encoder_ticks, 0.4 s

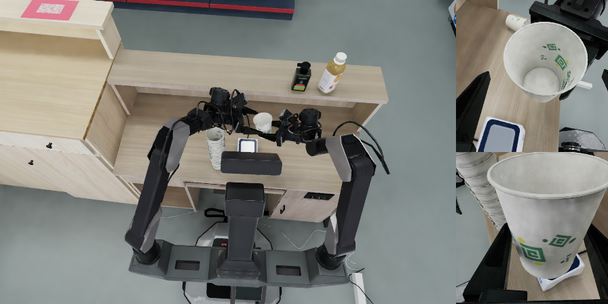R joints 17 107 -57 -33 48 -21, 416 -93 279, 35 89 -29, 91 -40 -13, 58. L joints -31 126 -109 9 -49 22, 422 -59 317, 2 -96 -28, -96 -10 26, 102. Camera -142 45 1158, 46 0 -89, 2 -100 1
2246,3267,1401,1671,2590,1806,58,1693,3480,806,2148,1485,2293,102

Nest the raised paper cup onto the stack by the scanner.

2246,3267,1401,1672,2590,1806,48,1666,3521,754,2146,1510,2280,78
